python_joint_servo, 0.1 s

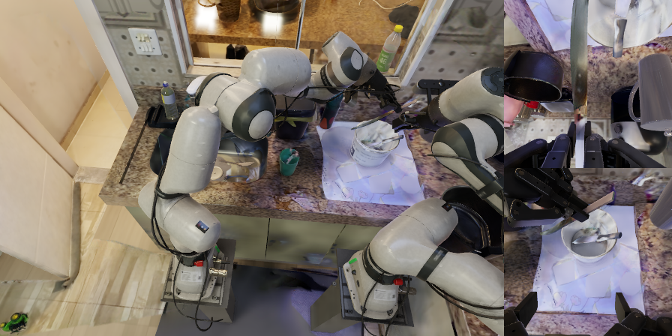R joints 39 -80 -36 -160 -48 107 27, 344 -365 565, 45 1 -89, 1 -100 0, 89. L joints -31 31 -18 -84 -51 134 -95, 475 -363 540, -17 -79 -59, 98 -18 -4, 14. Camera -316 74 1241, 57 6 -82, 9 -100 -1
right.servo_j([0.682, -1.400, -0.635, -2.785, -0.836, 1.864, 0.470])
right.gripper.move(0.089)
left.servo_j([-0.545, 0.544, -0.315, -1.459, -0.892, 2.338, -1.666])
left.gripper.move(0.014)

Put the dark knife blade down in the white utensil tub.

left.servo_j([-0.564, 0.713, -0.352, -1.251, -0.917, 2.316, -1.617])
left.gripper.move(0.000)
